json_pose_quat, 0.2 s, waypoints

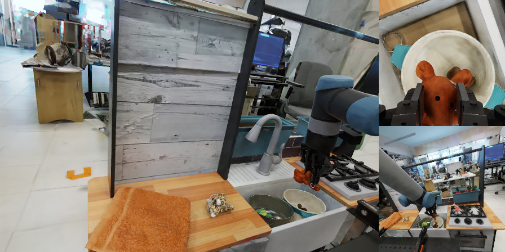R 621 -111 173, -2 -18 -98, -95 32 -4, 26. Camera 266 489 490, 85 -39 -35, -36 -92 15
{"arm": {"position": [0.621, -0.111, 0.173], "rotation": [0.061, 0.581, -0.809, 0.068], "gripper": 0.026}}

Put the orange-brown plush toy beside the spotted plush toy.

{"arm": {"position": [0.625, -0.046, 0.182], "rotation": [0.049, 0.552, -0.830, 0.053], "gripper": 0.016}}
